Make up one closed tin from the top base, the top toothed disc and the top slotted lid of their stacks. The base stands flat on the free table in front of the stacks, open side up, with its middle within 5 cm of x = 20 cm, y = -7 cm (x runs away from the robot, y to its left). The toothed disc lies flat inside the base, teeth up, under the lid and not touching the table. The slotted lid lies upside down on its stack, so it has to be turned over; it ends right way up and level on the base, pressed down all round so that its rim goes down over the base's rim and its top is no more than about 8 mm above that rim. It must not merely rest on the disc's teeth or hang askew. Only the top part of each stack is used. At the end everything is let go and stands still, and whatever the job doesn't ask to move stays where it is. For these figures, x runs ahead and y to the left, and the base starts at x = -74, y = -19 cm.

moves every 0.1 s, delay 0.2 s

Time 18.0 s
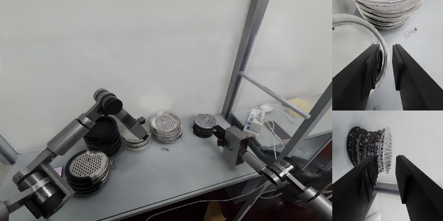C538 R560638389465518592493402516025e630622263 L474638379533590528565500424018e411598305 E500538

L500503500499500500495
L500500500499500500495
L500500501500500500493
L500500500500500500493
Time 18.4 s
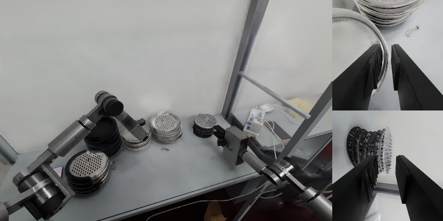C538 R560638389465518592493402516025e630622263 L474640379532591527565500424014e411598304 E500538

L500500500500500500495
L500500500500500500495
hold
hold
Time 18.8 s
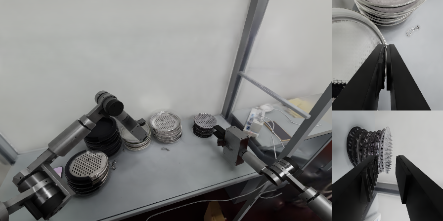C538 R560638389465518592493402516025e630622263 L474640379532591527565500424002e411598304 E500538

hold
hold
L500500500500500500505
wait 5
L501492497
L501485494
L505479482
L507477471
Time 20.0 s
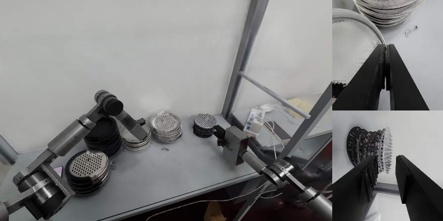C538 R560638389465518592493402516025e630622263 L474637378532591527565500424002e412599304 E500538

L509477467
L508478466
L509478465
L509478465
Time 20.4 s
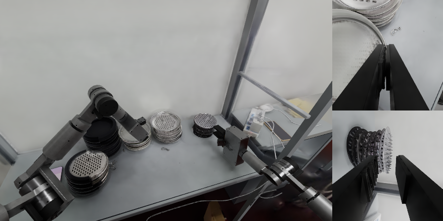C538 R560638389465518592493402516025e630622263 L477628366533590527565499424002e413600303 E500538

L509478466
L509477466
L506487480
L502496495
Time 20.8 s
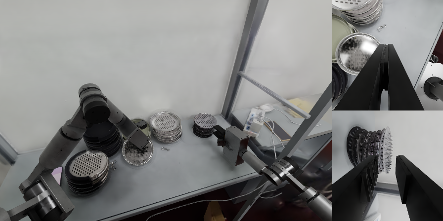C538 R560638390465518592493402516025e630622263 L480618351533590527565499424000e416602301 E500538

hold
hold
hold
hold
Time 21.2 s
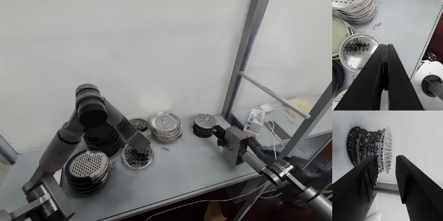C538 R560638390465518592493402516025e630622263 L481617347533591527565499424000e418602300 E500538

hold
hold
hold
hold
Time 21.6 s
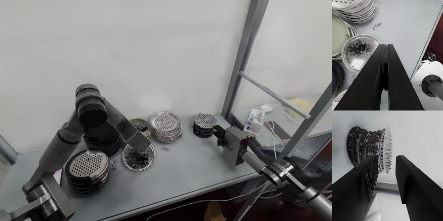C538 R560638390465518592493402516025e630622263 L481617347533591527565499424000e418602300 E500538

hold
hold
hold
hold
